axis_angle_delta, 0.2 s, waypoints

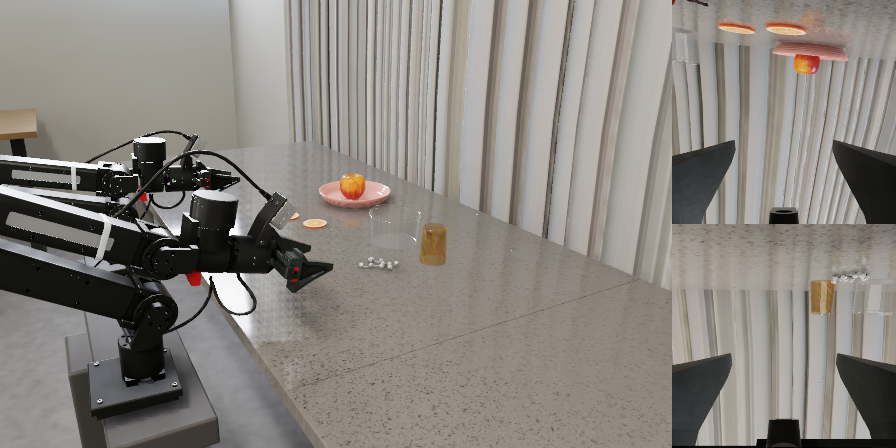R 275 -231 95, 97 3 -22, -4 100 -1, 84. L 257 239 112, 100 -2 -7, 1 100 -10, 84. Camera -31 -1004 457, 38 86 -34, 91 -41 0

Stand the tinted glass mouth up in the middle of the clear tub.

right position: 3.7 1.2 1.1; rotation: 0.15 0.97 -0.21 2.3
left position: 1.6 -2.0 1.6; rotation: -0.95 0.10 -0.30 6.7
